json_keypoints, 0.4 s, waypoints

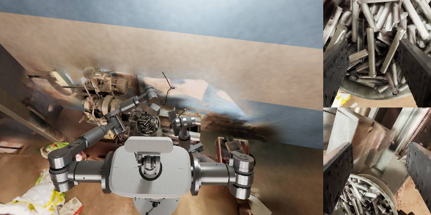R 399 -121 311, 43 1 -90, -86 -31 -41, 45. L 467 63 268, -11 7 -99, -54 -84 0, 42. Camera -126 -36 1414, 51 0 -86, 2 -100 1
{"right": {"points": [347.7, -122.7, 419.8, 427.3, -111.0, 325.0, 371.3, -131.3, 298.0]}, "left": {"points": [479.8, 55.2, 386.6, 449.7, 37.2, 267.7, 483.5, 89.4, 267.5]}}

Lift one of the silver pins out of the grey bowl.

{"right": {"points": [379.1, -100.8, 407.6, 445.7, -91.1, 304.2, 391.3, -96.4, 284.9]}, "left": {"points": [481.4, 56.0, 353.2, 459.4, 48.1, 234.2, 478.5, 78.3, 234.0]}}
